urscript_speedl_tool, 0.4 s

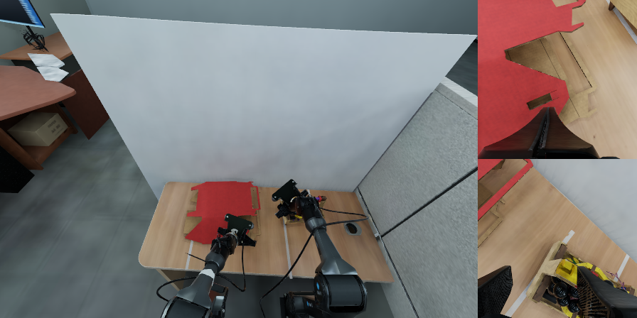R 231 754 454, -6 84 54, 78 -30 55, 59. L 35 845 356, 31 78 54, 92 -9 -39, 0. Camera 924, 2 72 69, 100 -3 0

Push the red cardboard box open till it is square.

speedl(in_tool([0.015, -0.064, 0.016, -0.04, 0.23, 0.44]), a=5) # right
rq_move(100) # right
speedl(in_tool([-0.112, -0.054, 0.014, 0.23, 0.06, -0.46]), a=5) # left
rq_move(255) # left
